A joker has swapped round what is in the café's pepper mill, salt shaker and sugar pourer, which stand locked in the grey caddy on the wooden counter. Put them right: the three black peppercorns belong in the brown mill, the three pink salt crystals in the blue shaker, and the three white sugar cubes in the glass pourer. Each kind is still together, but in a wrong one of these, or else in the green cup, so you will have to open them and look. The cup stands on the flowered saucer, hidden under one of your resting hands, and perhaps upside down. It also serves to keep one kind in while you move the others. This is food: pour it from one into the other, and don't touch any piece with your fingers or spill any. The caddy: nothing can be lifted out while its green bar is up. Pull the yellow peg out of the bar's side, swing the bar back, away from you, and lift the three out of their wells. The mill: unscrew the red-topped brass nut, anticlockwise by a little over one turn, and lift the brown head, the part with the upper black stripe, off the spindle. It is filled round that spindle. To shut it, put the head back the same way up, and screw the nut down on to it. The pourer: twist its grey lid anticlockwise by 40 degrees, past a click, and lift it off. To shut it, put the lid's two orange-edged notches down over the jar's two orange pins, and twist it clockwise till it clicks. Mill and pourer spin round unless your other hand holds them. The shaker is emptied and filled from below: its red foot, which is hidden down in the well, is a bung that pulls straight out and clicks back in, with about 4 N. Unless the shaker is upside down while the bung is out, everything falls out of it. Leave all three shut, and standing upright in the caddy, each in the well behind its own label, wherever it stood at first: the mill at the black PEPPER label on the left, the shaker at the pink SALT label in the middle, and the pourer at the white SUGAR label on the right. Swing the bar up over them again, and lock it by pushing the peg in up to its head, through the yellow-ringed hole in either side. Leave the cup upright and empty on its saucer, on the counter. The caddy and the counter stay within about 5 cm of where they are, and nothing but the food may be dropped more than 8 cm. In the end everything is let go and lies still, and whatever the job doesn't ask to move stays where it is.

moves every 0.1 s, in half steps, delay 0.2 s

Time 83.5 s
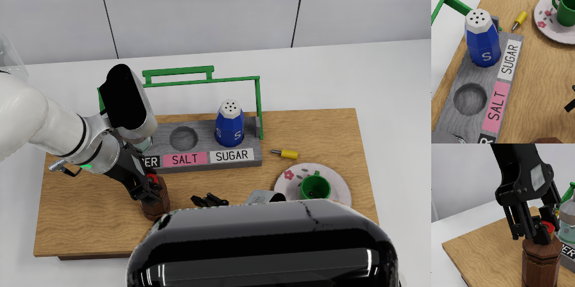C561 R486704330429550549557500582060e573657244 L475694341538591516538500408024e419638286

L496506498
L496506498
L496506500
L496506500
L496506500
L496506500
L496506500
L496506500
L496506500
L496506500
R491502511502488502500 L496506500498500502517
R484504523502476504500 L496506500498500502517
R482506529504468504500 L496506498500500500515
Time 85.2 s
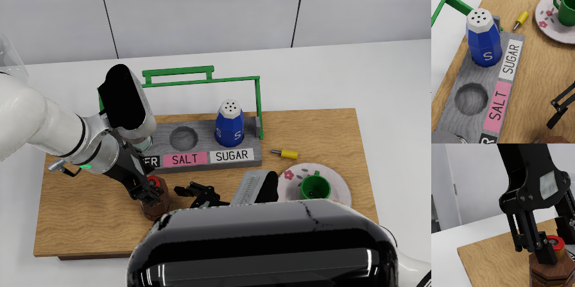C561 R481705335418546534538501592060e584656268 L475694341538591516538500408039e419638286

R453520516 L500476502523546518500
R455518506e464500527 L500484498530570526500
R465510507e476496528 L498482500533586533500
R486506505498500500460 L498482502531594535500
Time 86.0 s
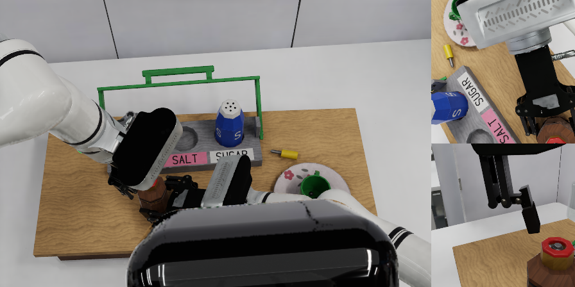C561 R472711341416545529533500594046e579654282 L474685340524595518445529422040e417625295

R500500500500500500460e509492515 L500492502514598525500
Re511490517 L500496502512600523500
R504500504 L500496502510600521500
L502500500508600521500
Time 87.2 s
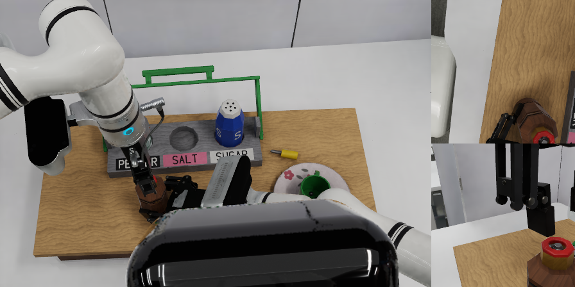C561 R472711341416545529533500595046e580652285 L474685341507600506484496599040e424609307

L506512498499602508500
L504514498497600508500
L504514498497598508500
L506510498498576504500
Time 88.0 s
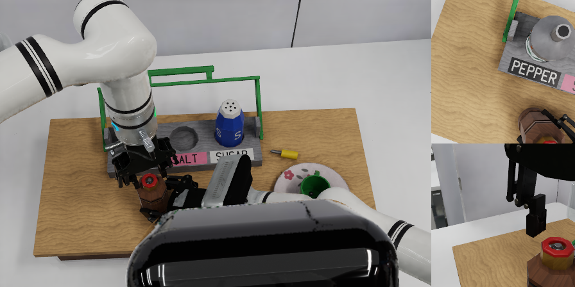C561 R472711341416545529533500594046e581652286 L474690340500600500591500542040e431606310

hold
hold
hold
L500514500500502500500
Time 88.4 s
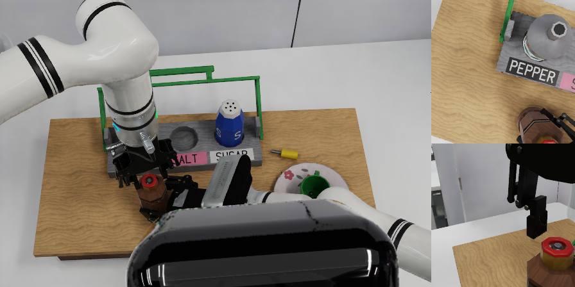C561 R472711341416545529533500594046e581651287 L474690340500600500591500541040e431607310

L500526500500504500500
L498528500
L500522500
L500512500500502500461
L500506498500502500461
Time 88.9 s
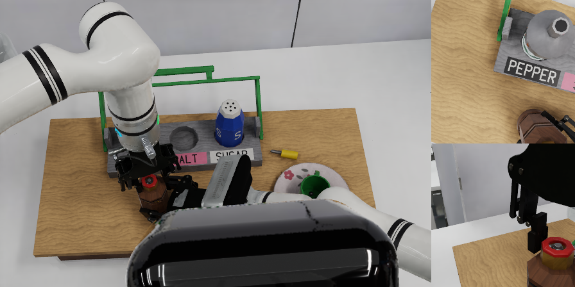C561 R472711341416545529533500594046e581651287 L475694341500600500592500540040e432609310

L500502500500500500473
L502500500500500500477
L502500500500500500477
L502500500500500500477
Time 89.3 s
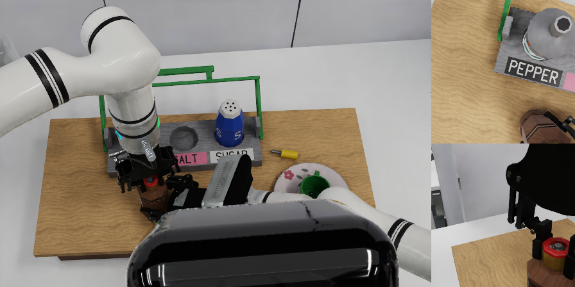C561 R472711341416545529533500594046e581651287 L474695340500600500592500539024e432609310

L502500500500470500490
L502498500500438500490
L502498500500412500490
L502496500500394500490
L502496500500390498490
L502496500500390498490
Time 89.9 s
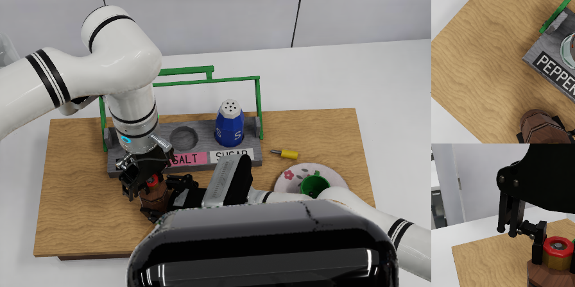C561 R472711341416545529533500594046e581651287 L474695340499600500559501581024e432610310

L502496500500390500490
L502498500500390500490
L502498500500390500490
L502498500500390500490
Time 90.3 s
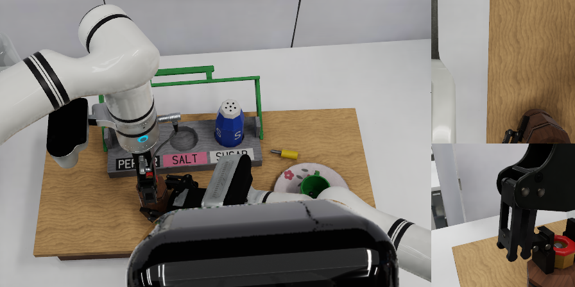C561 R472710341416545529533500594046e581651287 L474694340500600499478501598024e432612309

L502498500500390500490e507526493
L502496500502390500490e509528493
L502498498500390500490
L502498500500390500490
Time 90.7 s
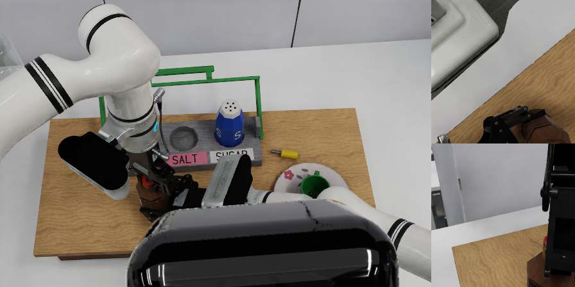C561 R472710341416545529533500594046e581651287 L474694340500600500412500547024e433616308

L502498500500388500490
L502498500500388500490
L502498500500388500490
L502498500500390500490
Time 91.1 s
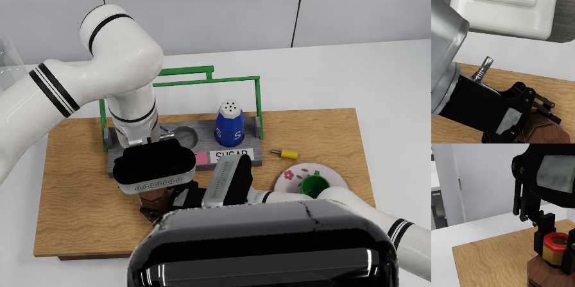C561 R472710341416545529533500594046e581651287 L474694340499600500406499465024e435620307

L502498500502390500490
L502496498502388500490
L502498498500390498490
L502498500500390498490
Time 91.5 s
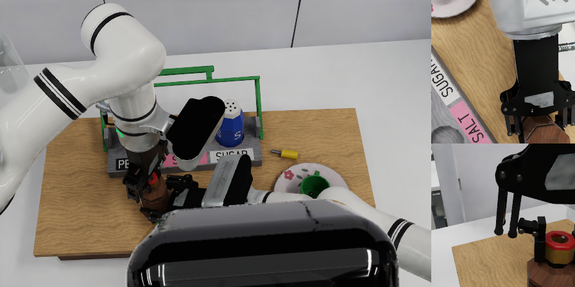C561 R472711341416545529533500594046e581651287 L474693340499600500466500406024e438624306

L502498500500390500490
L502498500500390500490
L502498500500388500490
L502500500500388500490
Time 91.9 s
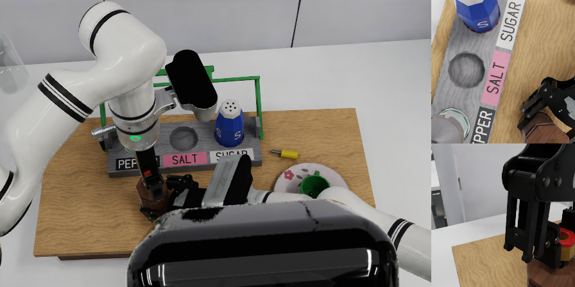C561 R472711341416545529533500594046e581651287 L474693340500600500548500412024e441627305

L502500498500390500490e508506497
L502498498500388500490e502504498
L502498500500390498490
L502498500500390500490
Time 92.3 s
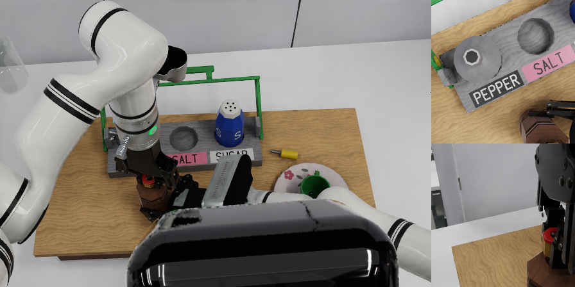C561 R472711341416545529533500594046e581651287 L474692340499600500598501479024e445630304

L502498498500388500490
L502498498500388500490e510506497
L502498500500390500490e504504496
L502498500500390500490
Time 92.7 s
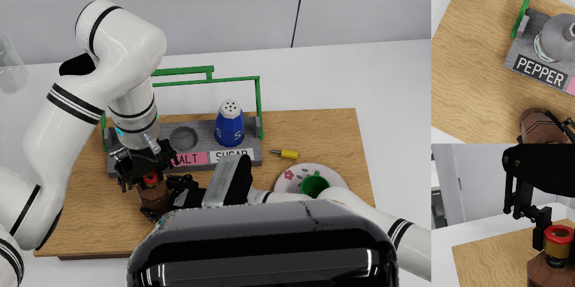C561 R472711341416545529533500594046e581651287 L474692340500600500579501561024e448632302

L500498500500404500490
L500500498500420500490
L500488498500452500490e492492505
L502476498500478500490e481482513
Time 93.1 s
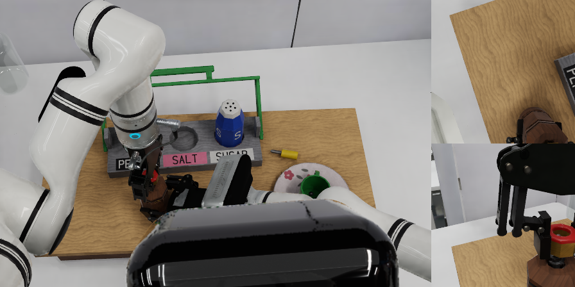C561 R472711341416545529533500594046e581651287 L474692341500600500515500599024e450633302

L498480504502494500490
L498492502
hold
hold
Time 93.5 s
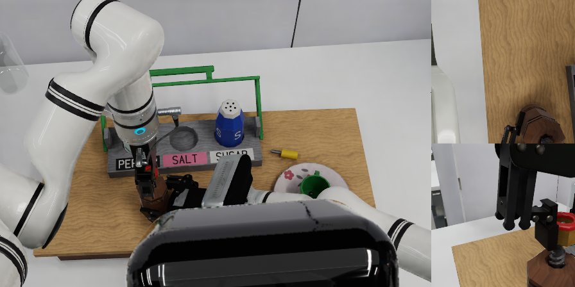C561 R472711341416545529533500594046e581651287 L475689341500600500498500600024e449632303

hold
L482498495500504500490
L467494491500510500490
L425508482498528502490
L396522474498546502490e396508472
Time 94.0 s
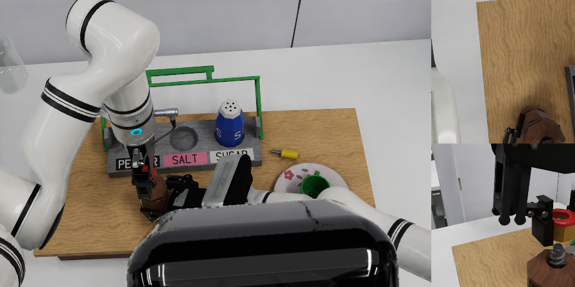C561 R472711341416545529533500594046e581651287 L473688340501600500501500600024e446632302

L392538469498552502490e387508459
L408546473500558500490
L452574472500558500490
L486600469500558500490
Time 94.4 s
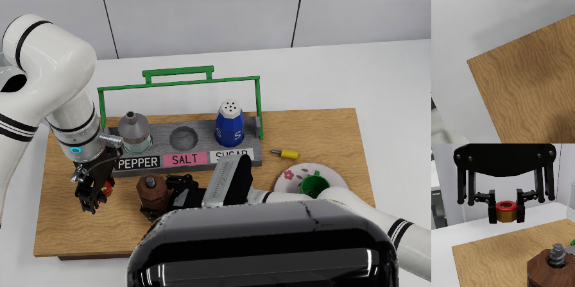C561 R472711341416545529533500594046e581651287 L455693335500600500536500593024e431635296

L510600475500544498490
L512588481500526498490
L509562491500512500490
L504542496
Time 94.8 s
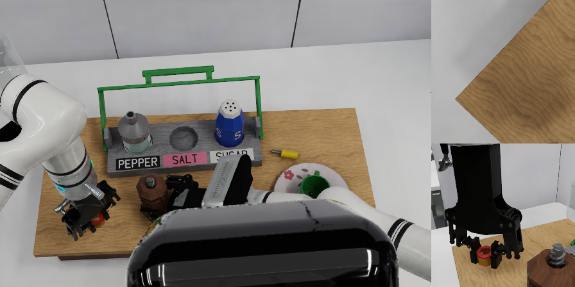C561 R472711341416545529533500594046e581651287 L451712330500600500568500574024e424640287

L502520504
L502508500
hold
hold
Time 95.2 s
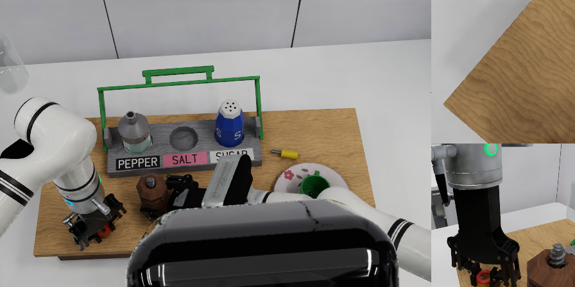C561 R472711341416545529533500594046e581651287 L452719329500600499570501572024e425643285

L502500500500500500515
L502502500500500500515
L502500500500500500513
hold
L502478504502498498526
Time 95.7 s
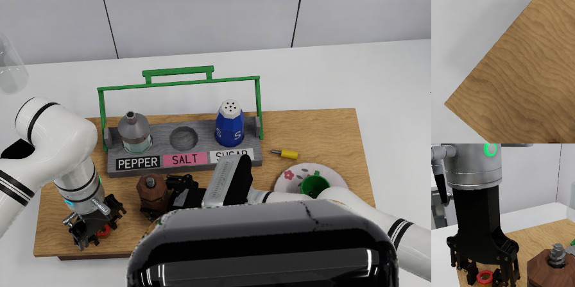C561 R472711341416545529533500594046e581651287 L452719329499600499570501572034e425643285

L500456504500498498524
L489434513500472500515
L486422519500448500500
L492418523500438500500
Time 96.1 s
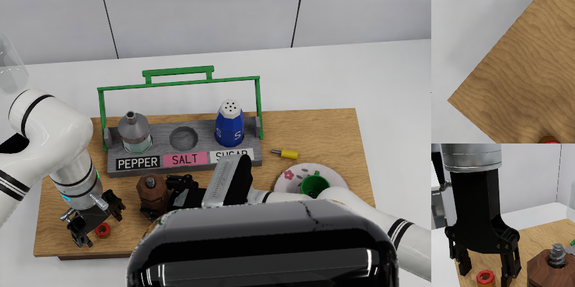C561 R472711341416545529533500594046e581651287 L452713329500600499566500575059e425641287

L502416526500434500500
L532436529502456500500
L556456527502476502500
L588472525500504500500e548466548
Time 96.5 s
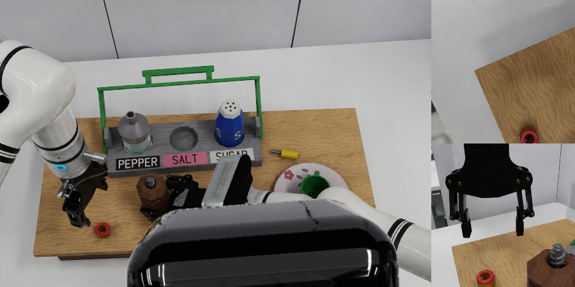C561 R472711341416545529533500594046e581651287 L452697334500600500528500596060e428636293

L604476528500526500500e554456550
L588486525500528498500
L565496517502524498500
L532524507500512500500
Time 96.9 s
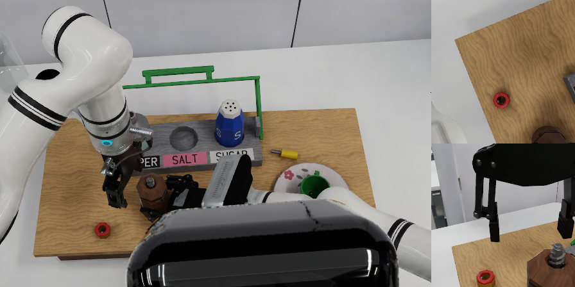C561 R472711341416545529533500594046e581651287 L468692339500600499531501595060e437631302

L516546503
L502546500
L502534500
L500518502500500500460
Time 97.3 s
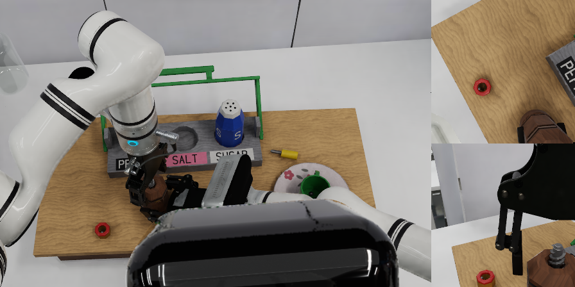C561 R472711341416545529533500594046e581651287 L474697340500600500539500592060e442630303

L500506500500500500460e492494501
L500500500502500500460e490492503
L500500500500500500460
L500500500500500500460
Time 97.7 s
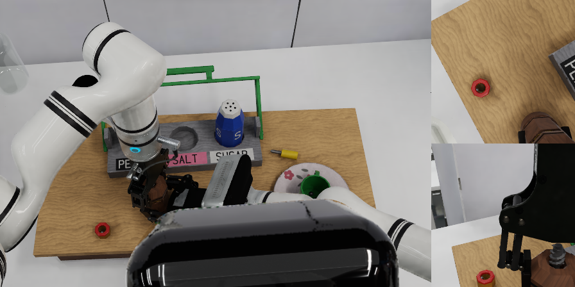C561 R472711341416545529533500594046e581651287 L474701340500600500539500592046e441631303

L500500500500500500460
L500470500
L500442500
L502428504
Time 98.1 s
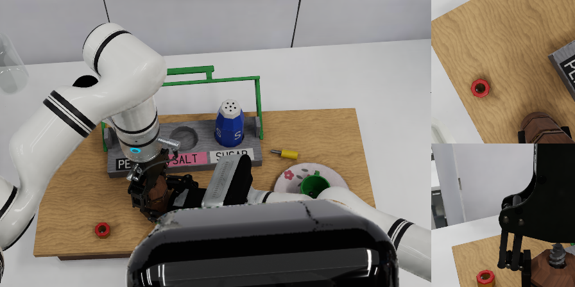C561 R472711341416545529533500594046e581651287 L474700340500600500539500592046e441630303

L500432502
L500458502
L500486502
hold
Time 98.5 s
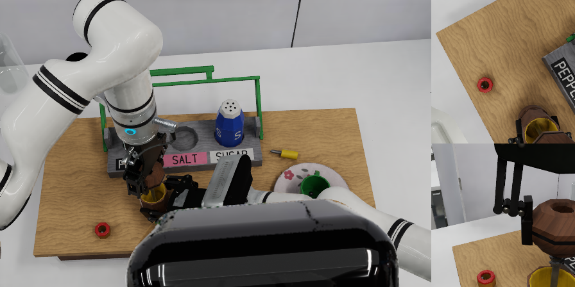C561 R472711341416545529533500594046e581651287 L474688340500600500539500592046e441625306

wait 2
L486496501500504500490
L470492500500508500490
L430510496500526500490
L402528494500544500490
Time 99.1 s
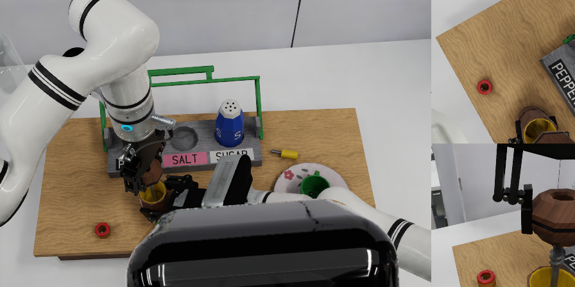C561 R472711341416545529533500594046e581651287 L473686340500600500541500591046e438625306

L388558493498556502490e407506458
L394576496500566500490e417508453
L404590496500562500490
L410596495500556500490
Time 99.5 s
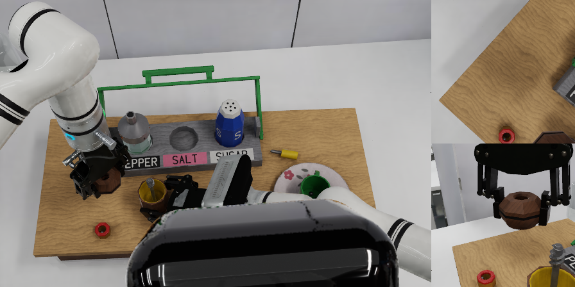C561 R472711341416545529533500594046e581651287 L455694340500600500573500569046e425626300

L436584495500538500490
L452568496500518500490
L480548500500508500490
L494536500
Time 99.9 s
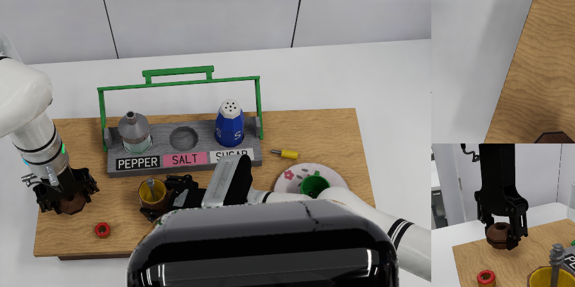C561 R472711341416545529533500594046e581651287 L439712339500600500592500539046e416629292

L504518500
L502506500
L500506500
L500506500
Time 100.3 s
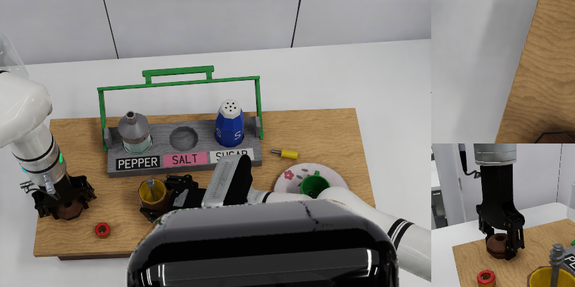C561 R472711341416545529533500594046e581651287 L437717339500600500593500538046e417631291

L500506500
L500506500
L500506500
L500506500
L500506500
L500506500
L500506500
L500506500
L500506500
R500500500500500500515 L500506500500500500516
R500500500500500500515 L500506500500500500516
R500500500500500500514 L500506500500500500514
L500502500
R521490492 L500472500
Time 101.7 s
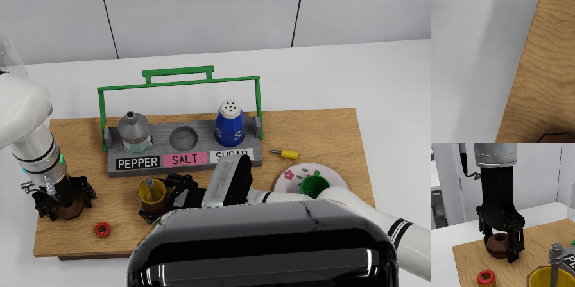C561 R472711341416545529533500594058e582651287 L437717339500600499593500538059e417631291

R541478485 L502440500
R561480485 L500454502
R565482485502502496500 L498486502
R585494471500514496500e582468476
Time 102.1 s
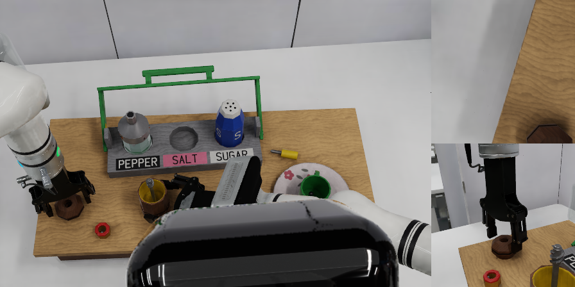C561 R477707339415545528532501595060e588649286 L437711339500600500593500538060e416629292

R605500464502522496500
R624510458500532494500
R628510458498538494500e578460432
R633508467496542496500
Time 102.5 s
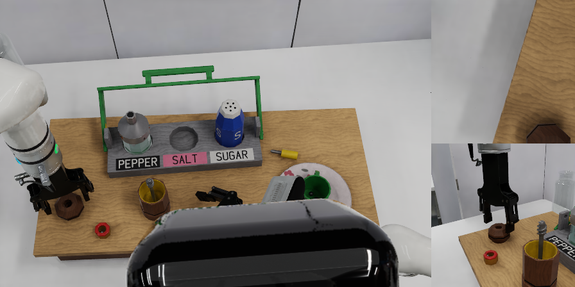C561 R493706331419546537542500591060e603644279 L437710339500600500593500538060e415628292

R634508475496548498500
R633510487498546498500
R634508503500544498500e513476391
R631508515504538498500e514470429
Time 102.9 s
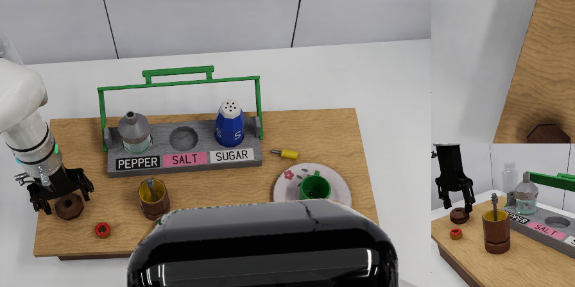C561 R518707325435548559567501574060e614638261 L437710339500600500593500538060e415628292

R623510514502532498500
R599508516502520496500
R575504512502512498500
R538502505
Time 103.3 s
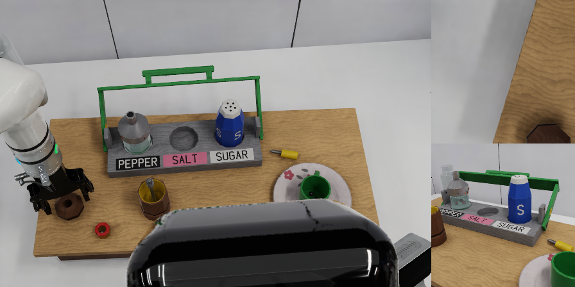C561 R543708328452547574584501554060e617633248 L437710339500600500593500538060e415628292

R514500503
hold
hold
hold
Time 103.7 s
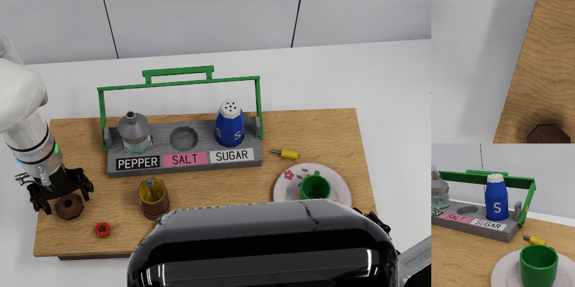C561 R550708330455547576586500551060e619630249 L437710339500600500593500538060e415628292

R491506517512500505500
R479512534521500512500
R468512544523498512500
R466508545519498510500
R466510545511500507500e461542517
R464514547e465534513
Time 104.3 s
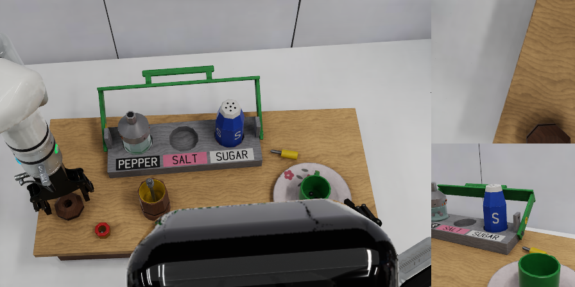C561 R548711336452535581586500551060e614638255 L437710339500600500593500538060e415628292

R471512536
R478508526
R489504515500500500460
R496502506500500500460
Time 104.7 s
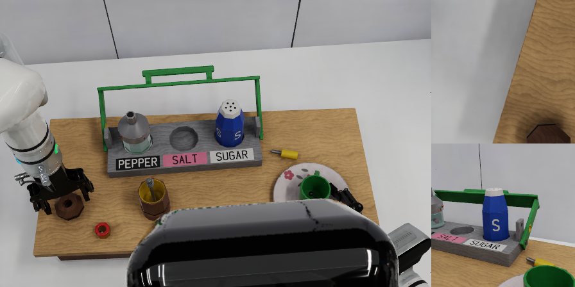C561 R542713344452531582586500551060e608644259 L437710339500600500593500538060e415628292

R500500500500500500460
R500500500500500500460
R500500500498500500460
hold
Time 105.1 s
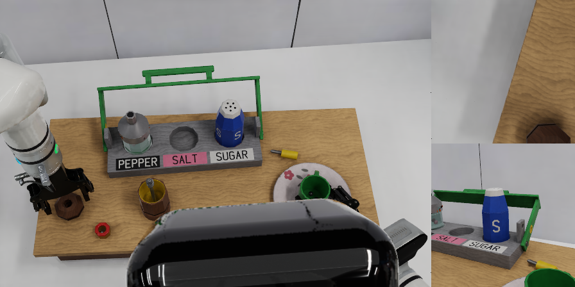C561 R541713345452531582586500551050e607645260 L437710339500600500593500538060e415628292

R502478500
R502454500
R504464500
R504492498
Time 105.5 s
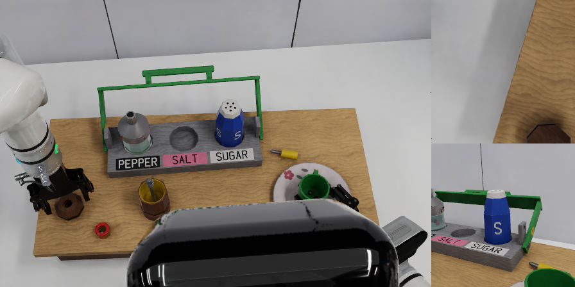C561 R541710345451531582586500551050e609644259 L437710339500600500593500538060e415628292

R504504498
R502500500
hold
hold
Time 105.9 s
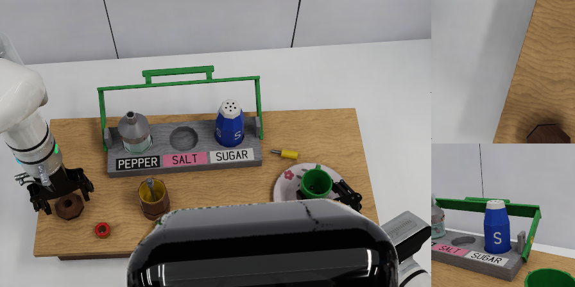C561 R541708345451531582586500551050e611642257 L437710339500600500593500538060e415628292

R475480506503490490490
R451460514506480480490
R422438520511460467490
R406438519514444455490
R395446514518434455490
R390466501519428457490
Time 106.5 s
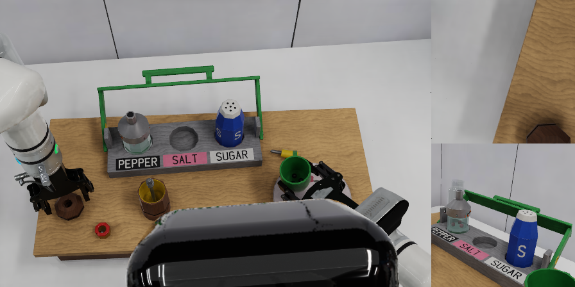C561 R530699349442537573571479567050e612640260 L437710339500600500593500538060e415628292

R389480505527424458490e510448677
R395484514533422463490
R394490518537422469490
R384486519536422477490
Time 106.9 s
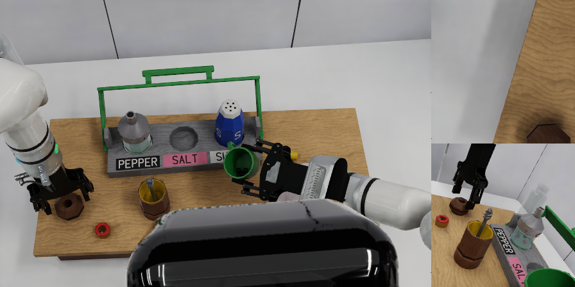C561 R508694349425548545519451585050e609638279 L437710339500600500593500538060e415628292

R366488499529424486490
R364490493525432492490
R390492495516452497490
R412494491508470501490
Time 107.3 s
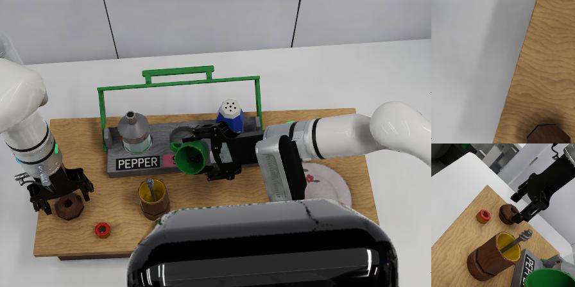C561 R490693353418554519471433568050e595635301 L437710339500600500593500538060e415628292

R454498492504486500490
R481496492
R496498498
hold
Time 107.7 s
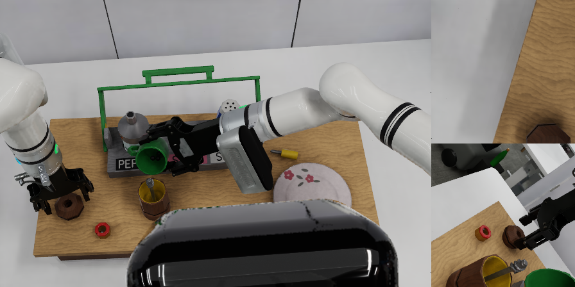C561 R474692353416554504455428553050e577634310 L437710339500600500593500538060e415628292

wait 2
R498498500499508512490
R498494500500518526490
R502504494518514520490
R501510492540504505490
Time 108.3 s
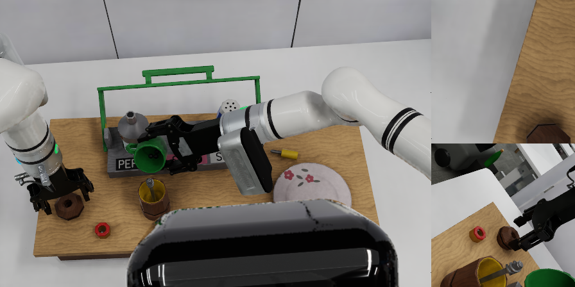C561 R473691353413549507461425553050e578636307 L437710339500600500593500538060e415628292

R499506490554500498490
R501502492558502499490
R501500490550502500490
R501502490542502501490
